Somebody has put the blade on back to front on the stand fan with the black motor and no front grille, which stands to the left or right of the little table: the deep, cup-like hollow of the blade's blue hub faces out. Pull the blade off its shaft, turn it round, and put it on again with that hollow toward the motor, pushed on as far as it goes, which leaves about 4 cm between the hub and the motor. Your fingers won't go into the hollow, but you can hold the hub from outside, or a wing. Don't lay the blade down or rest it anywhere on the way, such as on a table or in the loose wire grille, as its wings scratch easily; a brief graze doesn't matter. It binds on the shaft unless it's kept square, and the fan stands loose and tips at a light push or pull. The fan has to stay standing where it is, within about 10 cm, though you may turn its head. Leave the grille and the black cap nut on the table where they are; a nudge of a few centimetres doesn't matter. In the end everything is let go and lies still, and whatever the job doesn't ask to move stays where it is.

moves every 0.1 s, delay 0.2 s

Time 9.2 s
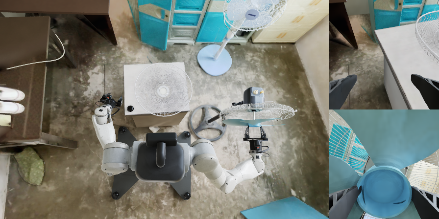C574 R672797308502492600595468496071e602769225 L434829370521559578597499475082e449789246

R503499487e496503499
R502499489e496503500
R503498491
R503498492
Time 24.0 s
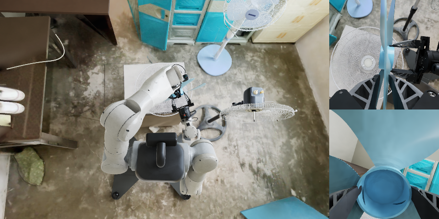C574 R543781357467487593591470528075e558779218 L535748353521596519541509409013e476655283

hold
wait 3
R504503489
R508504479
R511507470499501501500 L500500500501504501490
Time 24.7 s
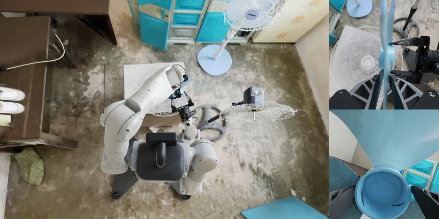C574 R543780355467486593591470528081e558777216 L534748353521596519541509409013e476655283

R512508467499500503500 L500500500502508501490
R513510465498500503500 L501500500502509501490
R508507479 L500501499501505501490
R508508479498500502500 L501501499502512502490e490502508
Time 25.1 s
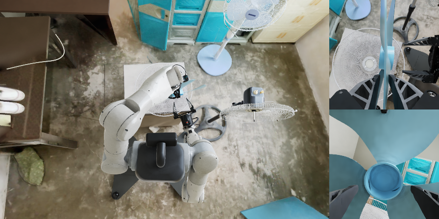C574 R547783343467485593592474528081e560770208 L534748353521596519532512406013e475656284

R510508472498499504500 L500501500505523504490e487502510
R512514466497499504500 L501501499505526504490
R508510479498500502500 L501501498503515503490
R508510479497500502500 L500501499504518504490
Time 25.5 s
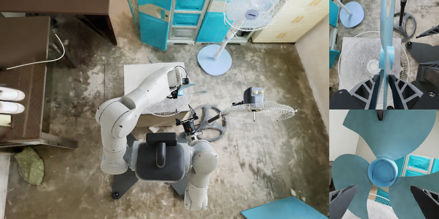C574 R551786332467485593593480529081e562762200 L535748353522596519503519402013e472656286

R510509472498500504500 L500501499506529506490
R511513466497499504500 L500501498507532506490e489502508
R507510478497499502500 L500501499504519503490e489502508
R508508478497500502500 L501501498503520504490
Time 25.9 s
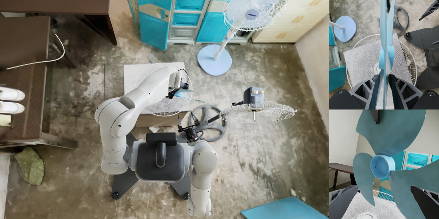C574 R555789321468486594594486530081e565754195 L534748353522596520465526410013e470656287

R510507471498500504500 L501500499507531506490
R511512467497499504500 L501500500508533506490
R509511471497499505500 L499501499509539508490e488504509
R508509474496499506500e504485494 L499500499511548510490e484506513
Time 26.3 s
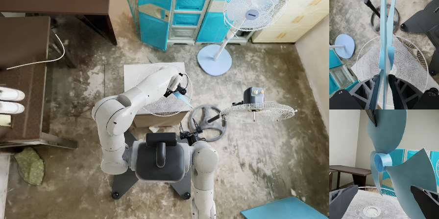C574 R559791310468486594595492531081e568748192 L535748353522596520427529438013e467657289

R500503497496499507500e496499499 L501501498510550509490
R494497521497500507500 L502501498510550509490
R490489533499499506500 L500501499509542508490
R489488534499499505500 L500500499508535507490e484511516
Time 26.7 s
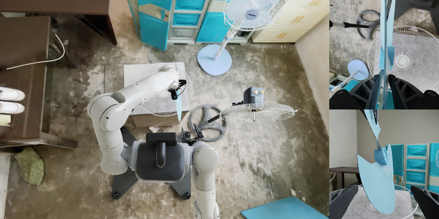C574 R558793310468488594595502532081e569747192 L535748353522596519402522502013e462659293

R489487533500499505500e494521510 L501500499507533506490e480515520
R488487533500500505500e494522512 L503501499506532505490
R489488534499500505500 L502501499507531506490
R489488531499499505500 L501500499506529505490
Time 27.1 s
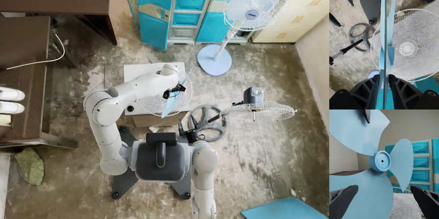C574 R554789324469488594594510533081e568754196 L534748353522596519415509552013e456663298

R494491518 L501500498503516502490e489513513
R495493515501500502500 L501501499502512502490
R494495517499500502500 L501500499503515503490
R494494518499499503500 L501501499502513502490
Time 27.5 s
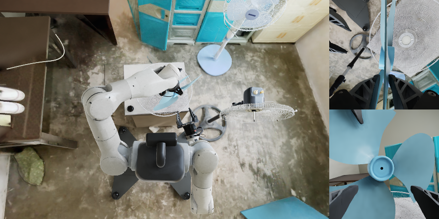C574 R551786333469487594593515533081e568761200 L534748352522596519435499576013e452669304

R495494514 L502500500502511501490
R496495511500500502500 L501500500502509502490
R497497509 L499500501502506502490e507492493
R498497508 L499500500502505501490
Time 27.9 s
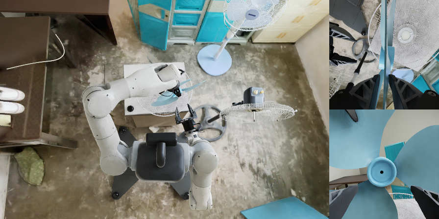C574 R548784339469488594592519533081e567766203 L535748352523596518451495587013e451670305

R498498507500500501500 L500500501502505501490
R498499507 L501501499501505501490e505495496
R498499507499500502500 L500501500501505501490e508492493
R498499505 L499500501501504502490
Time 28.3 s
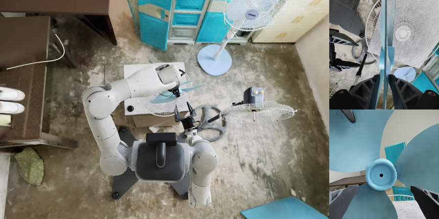C574 R547783342469487594592520533081e567767205 L535748352523596518456493590013e452669304

R499499503
Le503497497
Le503496497
hold
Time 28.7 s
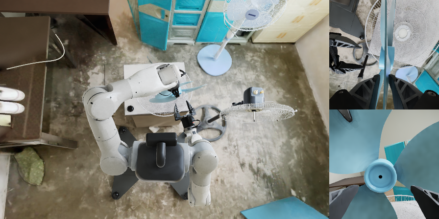C574 R547783343469487594592521533081e567769206 L535748352522596518460492591013e453667303

hold
hold
hold
hold
hold
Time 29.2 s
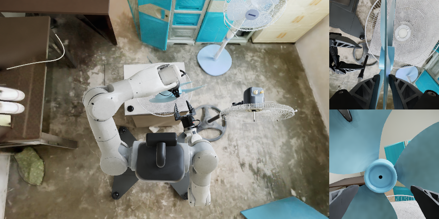C574 R547783343469488594592521533081e567769207 L534749352522596518460492591013e454667302

hold
R492499511500500499500
R486498520500501498500
R486496520
R490497517
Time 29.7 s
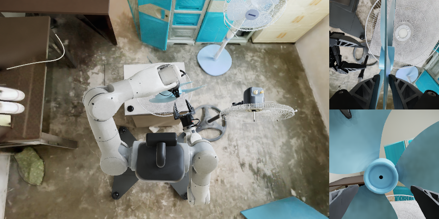C574 R544783347469488595593520532081e566771209 L535748352522596518460492591013e454667302

R494498516
R496498514
R497499510
R497499508
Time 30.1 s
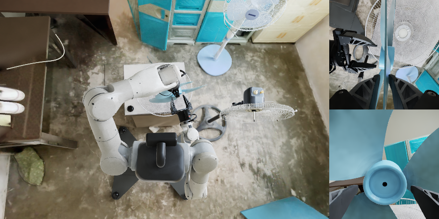C574 R541781354470488594592520532081e564776215 L535748352522596518460492591013e454667302

R497500507
R498500507
R498500507
R498499507
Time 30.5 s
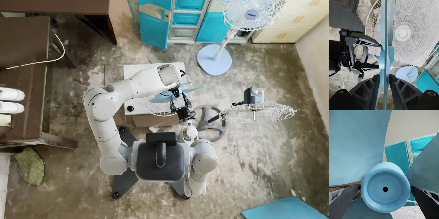C574 R540781356470488594592520532081e563778217 L535748352522596518460492591013e454667302

R498500505
R499501502499500500460
R500501501499500500460
R500499500500500500460
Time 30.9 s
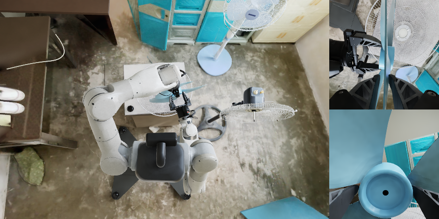C574 R540781359470489595593520532071e563779219 L535748352522596518460492591013e454667302

R500499500501500500460
R500499500501500500460
hold
hold
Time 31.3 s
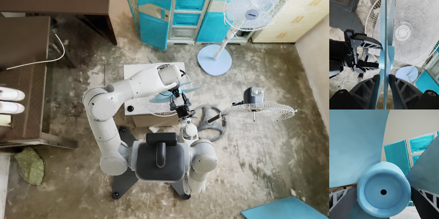C574 R540781359470489595593520532071e563779219 L535748352522596518460492591013e454667302

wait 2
L500500500500500500540
L500500500500500500540
L500500500500500500533
L500500500500500500513
hold
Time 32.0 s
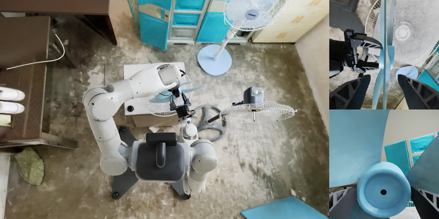C574 R539781359470488595592520532071e563779219 L535748352522596518460492591052e454667302

hold
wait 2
L497486498
L493471495
L493466496e500479473
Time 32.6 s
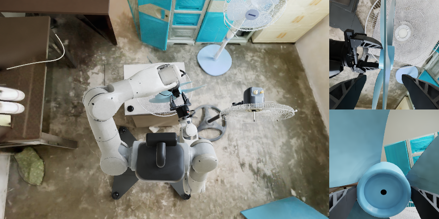C574 R539781359470488595592520532071e563779219 L534745351522596517460492591054e454664299

L491467496
L491467496
L491465496
L494479498
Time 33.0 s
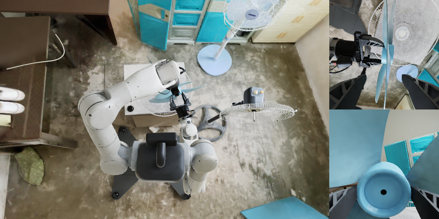C574 R539781359470488595592520532071e563779219 L531731348522596517460493591054e455658291

R506497486499502500490 L495483499
R511494473499505500490 L494482497e507491481
R514493467499506500490 L494476498e507490478
R509496477499504500490 L496484500
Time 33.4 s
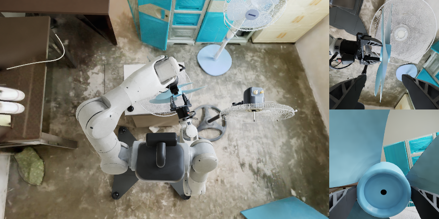C574 R542780354473488596594520529071e562776215 L529724347522596517460493591054e456655284

R508500476499504500490 L498494501
R510501469499506500490 Le511495488
R510503464498507499490 Le516494484
R505502476498504500490
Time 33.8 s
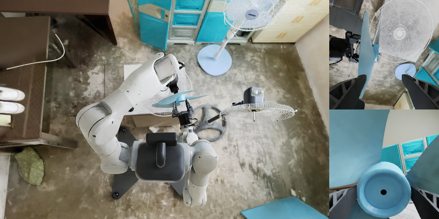C574 R547778341482489598596520520071e560765203 L528720347522596518460492591054e459652279

R506505476498504500490
R510505470500506499490 Le513497488
R511510465498507499490 Le519496483
R507508477498504500490 L498499501
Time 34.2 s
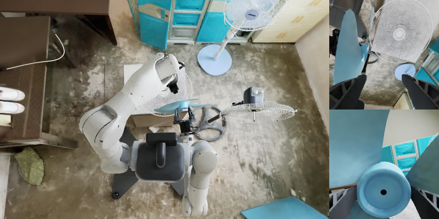C574 R551779330490489599597519512071e557754195 L528720347522596518460492591054e463651276

R510510479498503499490
R517510475499503499490 Le518498486
R521515471498503498490 Le523498483
R513511481499502498490
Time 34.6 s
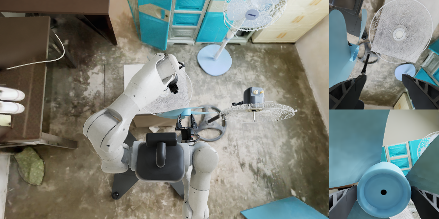C574 R557782320495490599598518507071e557745191 L528720347522596518460492591054e467650273

R517511486
R525512485
R529515483499500498490 Le518500487
R519511489 Le519500487
